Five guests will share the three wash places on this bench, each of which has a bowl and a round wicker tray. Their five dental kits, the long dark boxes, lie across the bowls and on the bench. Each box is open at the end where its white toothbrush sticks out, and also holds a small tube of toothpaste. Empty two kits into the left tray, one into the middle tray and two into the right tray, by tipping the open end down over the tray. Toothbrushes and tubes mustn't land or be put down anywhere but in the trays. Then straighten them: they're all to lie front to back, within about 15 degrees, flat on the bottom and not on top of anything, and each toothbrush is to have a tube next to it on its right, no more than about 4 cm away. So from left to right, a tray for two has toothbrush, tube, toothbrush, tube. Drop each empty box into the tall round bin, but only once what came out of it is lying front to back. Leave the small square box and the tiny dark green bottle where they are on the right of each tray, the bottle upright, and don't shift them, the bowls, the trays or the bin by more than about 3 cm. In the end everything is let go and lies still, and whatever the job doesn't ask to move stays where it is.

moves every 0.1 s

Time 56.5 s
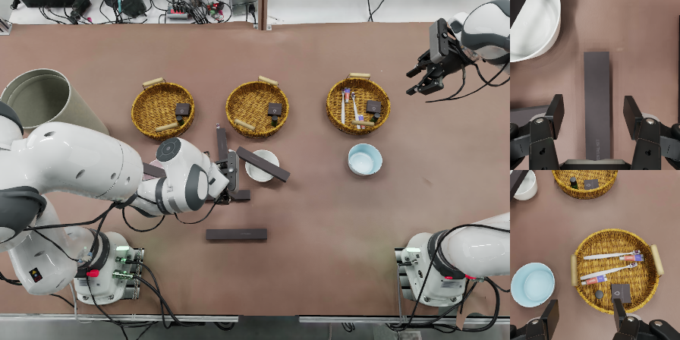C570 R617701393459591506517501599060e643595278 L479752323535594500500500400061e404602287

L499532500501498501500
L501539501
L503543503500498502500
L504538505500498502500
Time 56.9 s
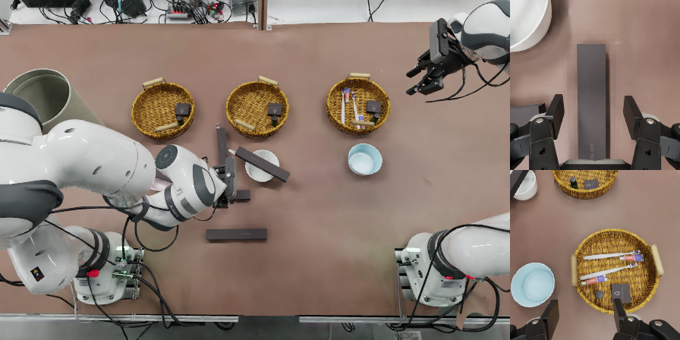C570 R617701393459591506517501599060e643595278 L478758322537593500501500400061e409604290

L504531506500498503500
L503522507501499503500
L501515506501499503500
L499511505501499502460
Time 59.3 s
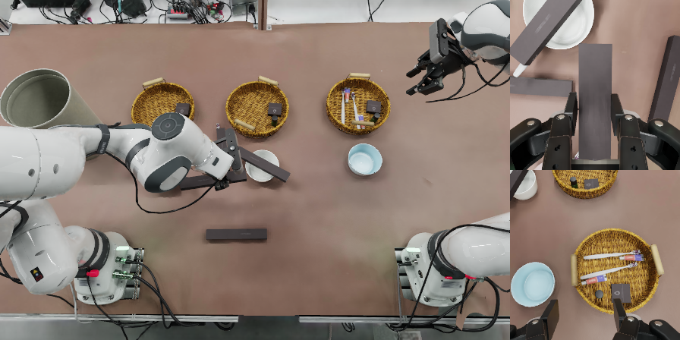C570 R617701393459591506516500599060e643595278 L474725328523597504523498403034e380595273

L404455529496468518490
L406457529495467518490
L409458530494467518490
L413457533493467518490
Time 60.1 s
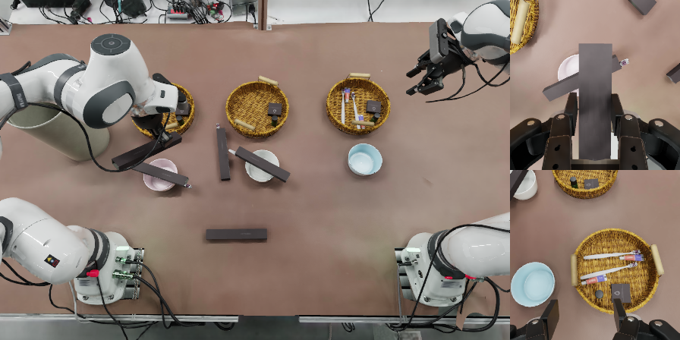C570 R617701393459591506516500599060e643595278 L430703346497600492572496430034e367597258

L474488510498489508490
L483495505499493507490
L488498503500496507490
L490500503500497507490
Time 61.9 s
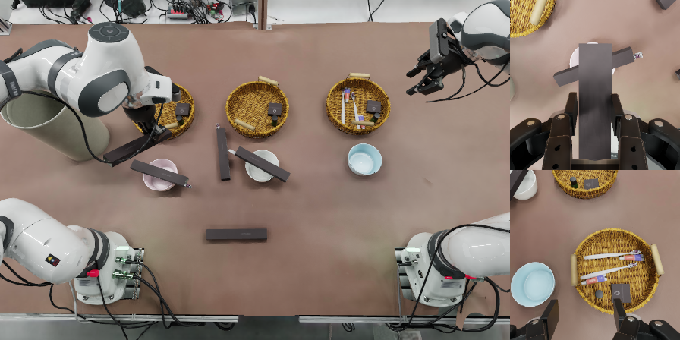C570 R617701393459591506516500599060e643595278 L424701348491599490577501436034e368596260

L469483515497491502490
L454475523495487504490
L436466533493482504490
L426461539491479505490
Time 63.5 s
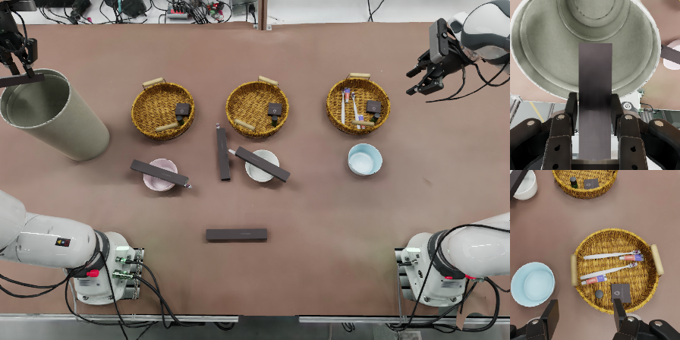C570 R617701393459591506516500599060e643595278 L339677384496589454600506503034e371601303

L483535516499502495490
L490529514501503494490
L496517510502503494490
L499509508503503493490
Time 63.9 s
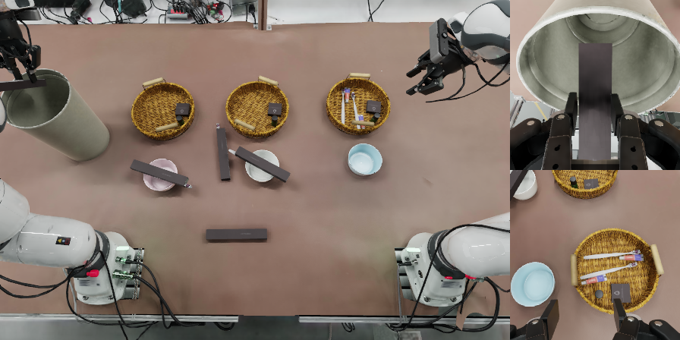C570 R617701393459591506516500599060e643595278 L336684386496587451600507503034e371603309

L501505507504502493526
L501504507504502493526
L502505507504502493526
L503505506503502493519
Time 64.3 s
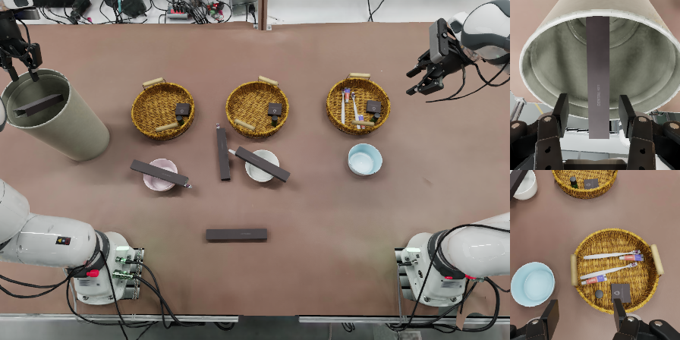C570 R617701393459591506516500599060e643595278 L335684386496588452600505502056e371604309

L504505505503502494508
L504504504502501496500
L504503503
L504502501
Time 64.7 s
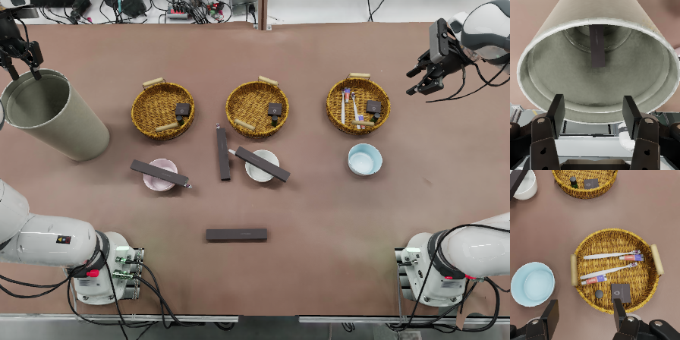C570 R617701393459591506516500599060e643595278 L335685387499589454600501501059e370604309

L502502500
hold
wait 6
L506499495501502500500
L512497491501504500500
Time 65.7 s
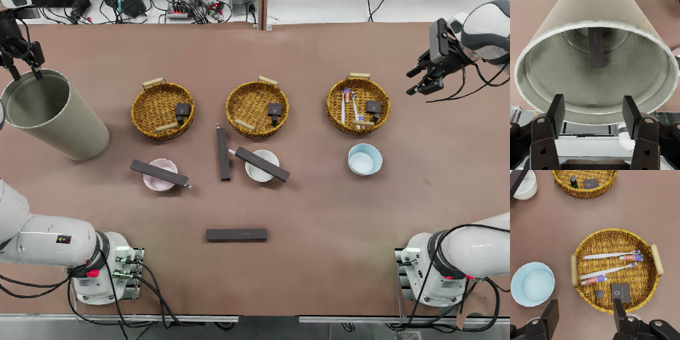C570 R617701393459591506516500599060e643595278 L336686388500589454600501500059e370603308

L528494480504509500500
L542489469506514500500
L559484454509519500500
L568480441511524501500
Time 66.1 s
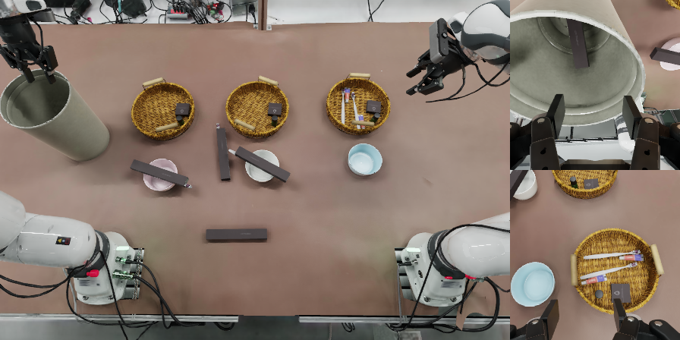C570 R617701393459591506516500599060e643595278 L349684383498591458599497489059e372600298

L571486433512526501500
L571495430513526501500
L567510431513526500500
L564522434513525500500
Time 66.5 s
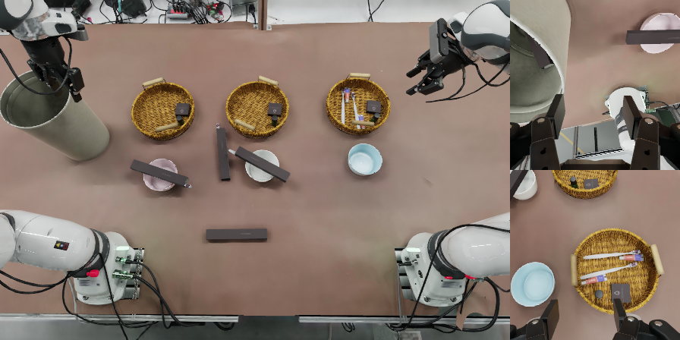C570 R617701393459591506516500599060e643595278 L373683367492595469593496464059e371595273

L562532437512525500500
L562536439512525499500
L564537441512525497500
L566536441512525495500
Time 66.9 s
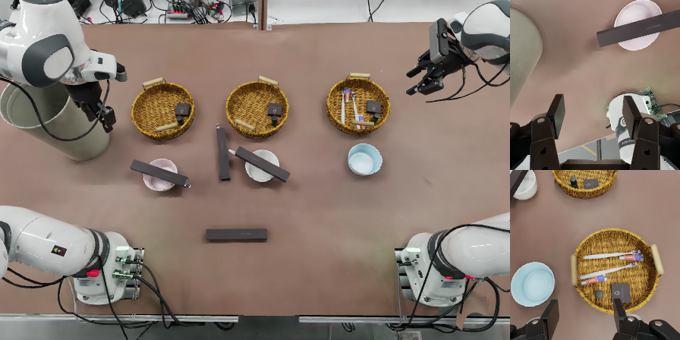C570 R617701393459591506516500599060e643595278 L394693351487597481581500442059e367598254

L569534441511524493500
L569533442510524492500
L569532443509524491500
L569532444509524491500
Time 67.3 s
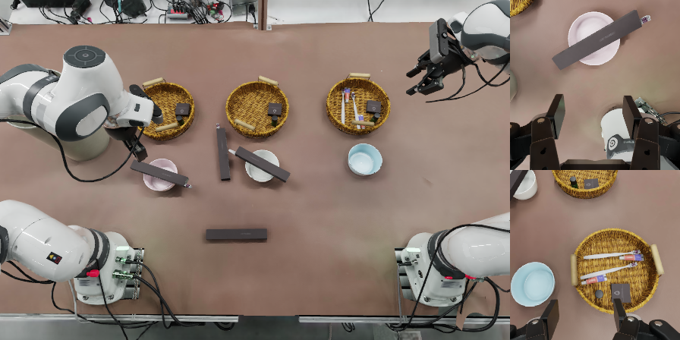C570 R617701393459591506516500599060e643595278 L415704335490599492565500424059e360602245

L570532445508525490500
L570532445507525490500
L570532445506525490500
L570532446505525490500
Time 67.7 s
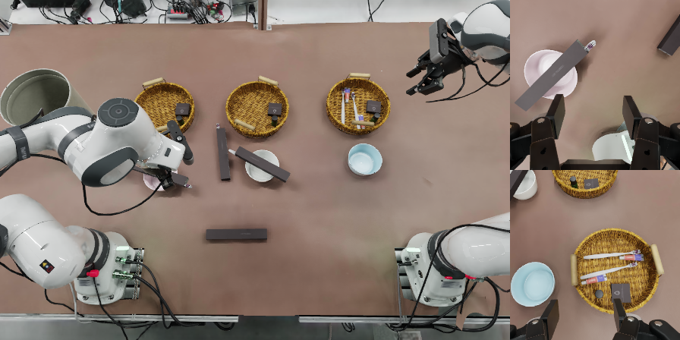C570 R617701393459591506516501599060e643595278 L437715320499600501545501411059e356602246

L571533446504526490500
L573535446502526490500
L573538447501526491500
L574541447500525492500
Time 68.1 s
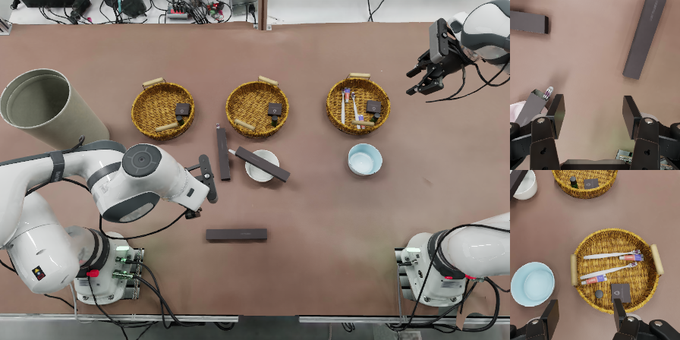C570 R617701393459591506516500599060e643595278 L455722307510599505525503403059e358600252

L567548451498522494500
L563552454497519495500
L551554464496513497500
L542555471496509498500
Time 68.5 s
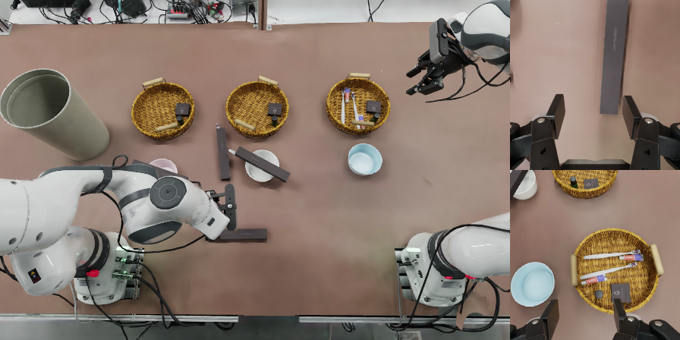C570 R617701393459591506516500599060e643595278 L473738294518598504506503400059e379596266

L530546480497506500500
L522535486498504501500
L515520493
L511508497
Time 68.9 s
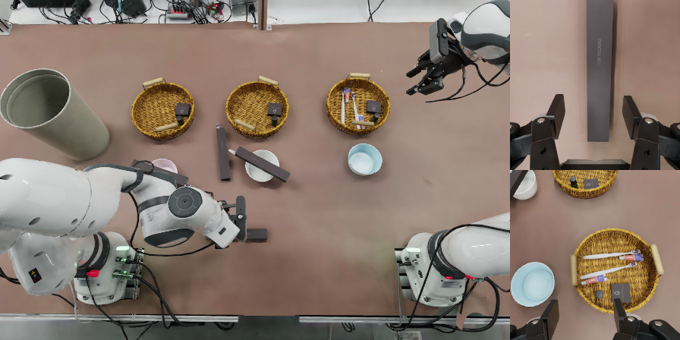C570 R617701393459591506516500599060e643595278 L478749290517598500502500400059e394597276

L508501498
L506497499
L505497498
L504498499
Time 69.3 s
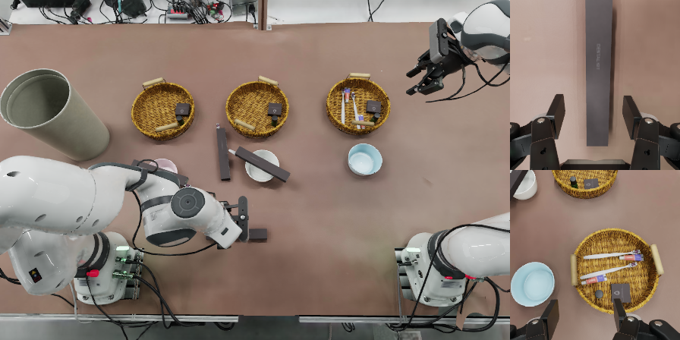C570 R617701393459591506516500599060e643595278 L479749289518598501502500400059e396598276

L502499499
hold
hold
hold
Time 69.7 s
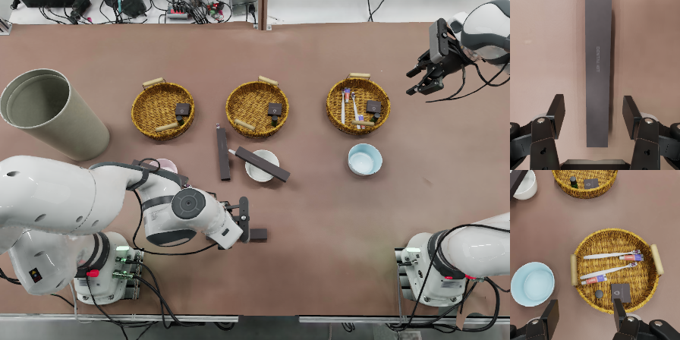C570 R617701393459591506516500599060e643595278 L480749289518598501502501400059e396598277

L499506500
L499512500
L499525500
L500538500
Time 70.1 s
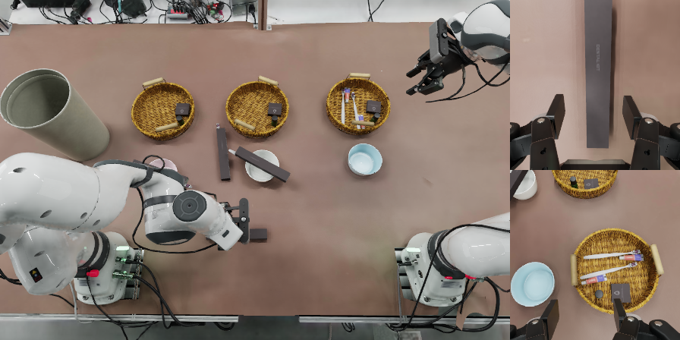C570 R617701393459591506516500599060e643595278 L479751289517598502501502400059e398599278

L501544500
L501546498
L503537496
L505526496
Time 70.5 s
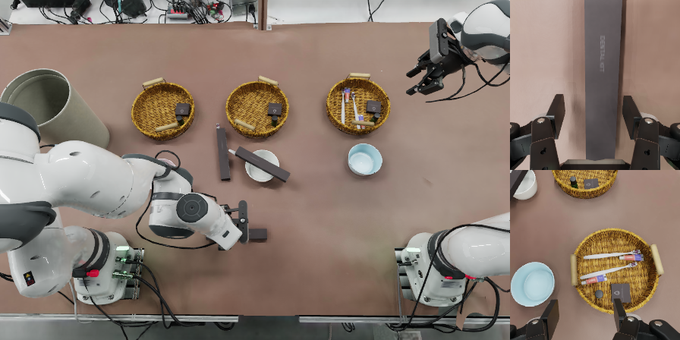C570 R617701393459591506516500599060e643595278 L478762290517599501502500400059e409603285

L505514497
L505505499
L504500500501500498460
L503499500501500498460
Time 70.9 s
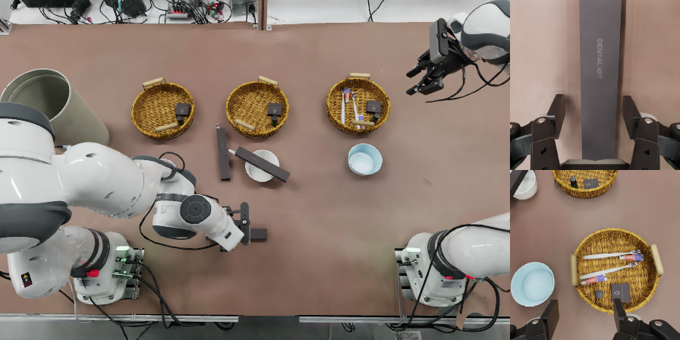C570 R617701393459591506516500599060e643595278 L479765289517599500502500400051e413605285

L502498500501500499460
L501498499501500499460
L500497499500500499465
L500495500500500499465
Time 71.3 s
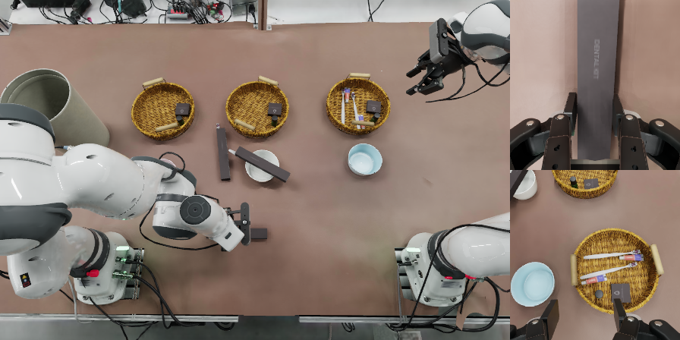C570 R617701393459591506516500599060e643595278 L479764289517599501502500400035e413605285

L500488500500500499465
L500481500
L499461502
L497443504
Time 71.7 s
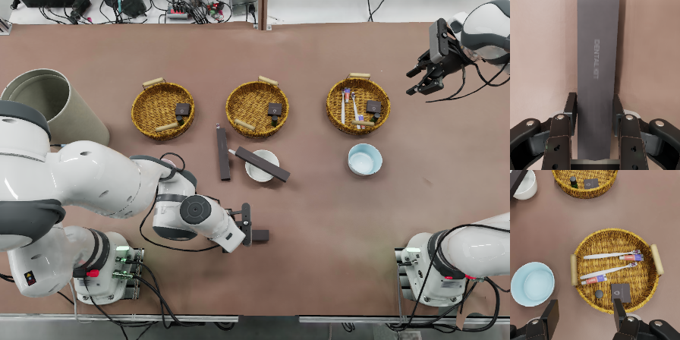C570 R617701393459591506516500599060e643595278 L481761287518598498503498400035e409603284

L491424510502499501490
L483412516504499502490e404472417
L467413527504494504490e401481410
L457417535504490505490
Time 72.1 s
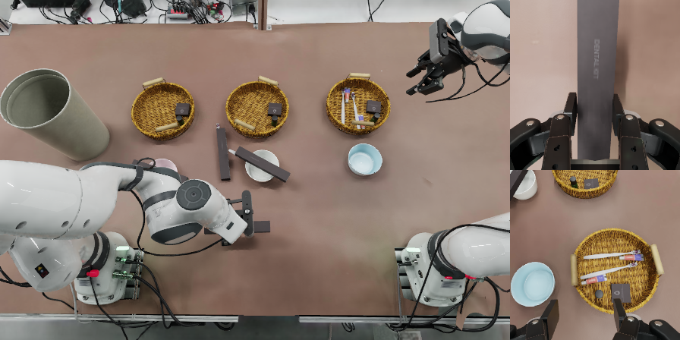C570 R617701393459591506516501599060e643595278 L480740291515599499507498400035e390597271

L444430548503483506490
L433444558501478507490
L427455563498474507490
L426460564497472507490
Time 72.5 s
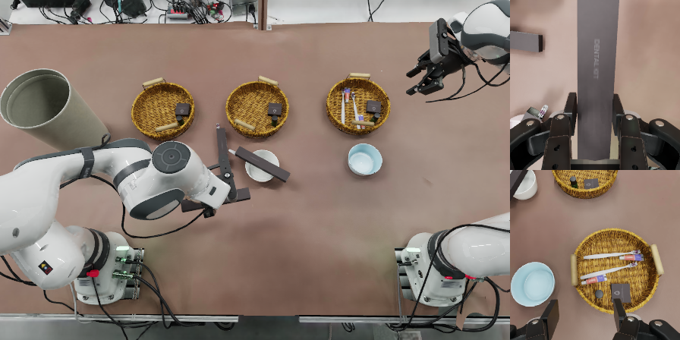C570 R617701393459591506516501599060e643595278 L463723310506600503529501404035e372597255

L428462563496471507490
L430461562496471508490
L433459561495472508490
L437457561494472508490
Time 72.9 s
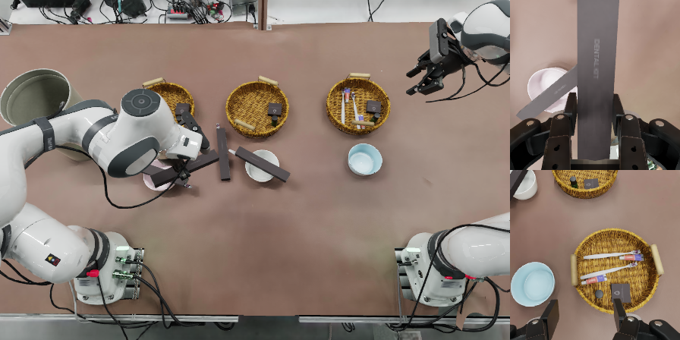C570 R617701393459591506516501599060e643595278 L442713330496600500556502417035e370599249

L444460556493475506490
L450464551493477505490
L465474537494483504490
L478483526494488503490
